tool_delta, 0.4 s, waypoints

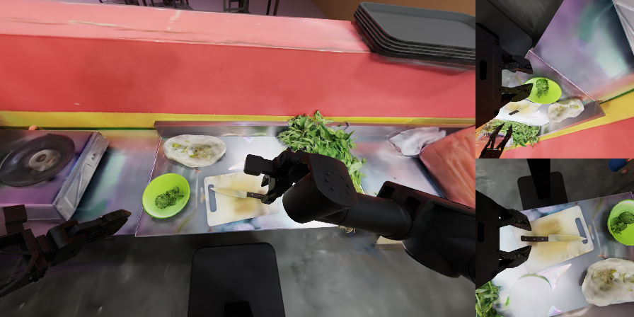R 130 541 162, -16 99 1, 15 1 99, 44. L -335 529 62, 38 79 49, 57 -61 55, 27. Camera 640, 5 87 49, 100 -6 0

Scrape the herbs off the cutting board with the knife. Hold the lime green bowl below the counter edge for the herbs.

R500502498499500500499 L499499500500500500501
